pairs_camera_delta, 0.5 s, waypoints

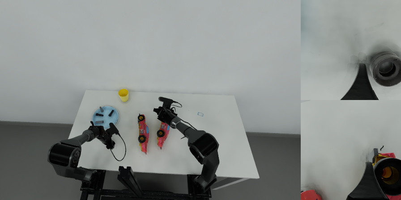R 101 75 1030, 16 0 99, 96 24 -15, 45. L -260 274 1030, 10 50 86, 63 64 -45, 57. Camera 1023, -1 -57 -82

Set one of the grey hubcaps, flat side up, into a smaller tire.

R: position x=+1 y=+1 z=+4 rotation rx=-0.3 ry=+0.1 rz=+0.2 grip=-12 | L: position x=+0 y=+0 z=+0 grip=-1
